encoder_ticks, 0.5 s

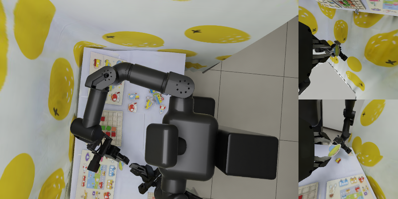R joints -87 -13 94 -92 -102 58 28, 235 148 248, -62 52 -59, 72 7 -69, 51. L joints 59 21 2 -119 106 29 -60, 181 184 230, 81 -35 47, -26 50 82, 22. Camera 129 -119 1473, 0 -5 -100, -100 -10 0
1055,1904,3116,998,889,2706,2369,51,2720,2291,2074,691,3255,2373,1365,22

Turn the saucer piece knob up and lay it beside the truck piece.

1061,1900,3111,994,893,2694,2373,36,2680,2296,2052,709,3269,2375,1351,22
